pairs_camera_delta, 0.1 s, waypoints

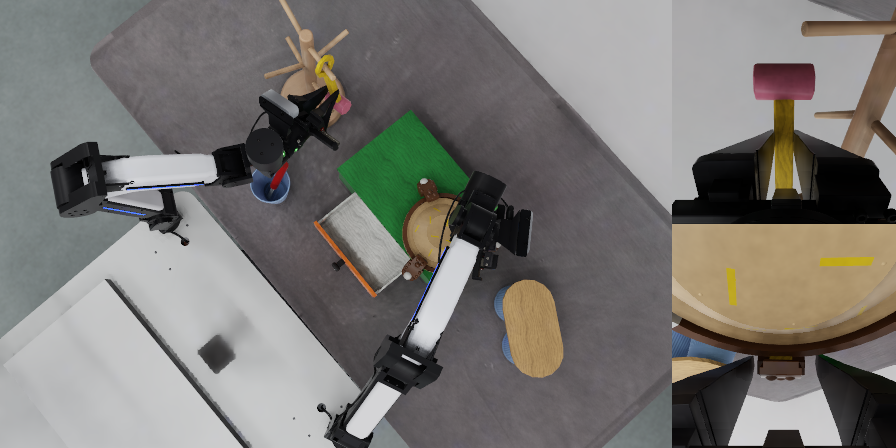R 305 33 1145, 47 20 86, 18 -98 13, 54. L -11 -241 1074, 65 -74 18, -75 -58 32, 17. Camera 1286, 0 -11 -99

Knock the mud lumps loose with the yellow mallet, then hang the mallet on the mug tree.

R: rotation rx=-0.4 ry=+0.1 rz=-0.3 grip=+1 | L: position x=-7 y=-6 z=+8 rotation rx=+3.3 ry=-3.7 rz=+0.7 grip=-17
